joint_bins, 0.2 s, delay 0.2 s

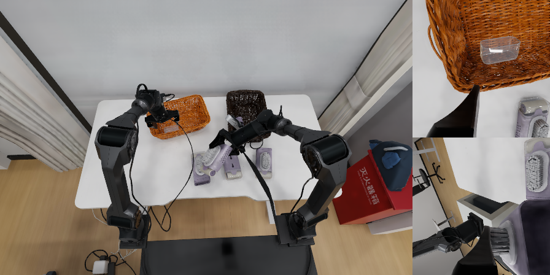R joints 19 103 -61 64 62 -13, 252 -12 222, -20 77 -60, -15 -63 -76, 66. L joints -11 115 -85 -6 54 -16, 421 208 153, 13 -14 -98, 14 -98 15, 91. Camera -148 47 1014, 50 -2 -87, -1 -100 1

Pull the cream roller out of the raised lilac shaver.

128 128 128 128 128 128 63 130 113 142 115 128 148 234
